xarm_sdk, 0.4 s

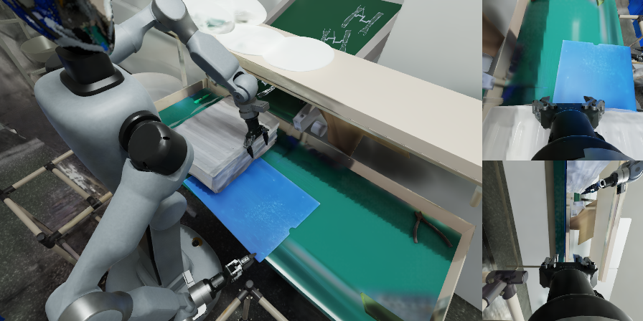R 129 -395 2, 98 -19 -1, 1 0 100, 45. L 459 -135 115, 3 -34 -94, -100 -8 0, 102. Camera -159 -593 912, 49 45 -75, 69 -72 1
right.set_servo_cartesian([129.2, -395.3, 2.4, 90.7, 0.3, 78.8])
right.set_gripper_position(374)
left.set_servo_cartesian([458.8, -135.1, 114.8, 180.0, -20.2, -85.5])
left.set_gripper_position(850)

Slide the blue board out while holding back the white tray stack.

right.set_servo_cartesian([131.5, -395.9, 4.3, 90.3, 0.3, 78.8])
right.set_gripper_position(372)
left.set_servo_cartesian([458.8, -135.2, 115.0, 179.9, -20.2, -85.4])
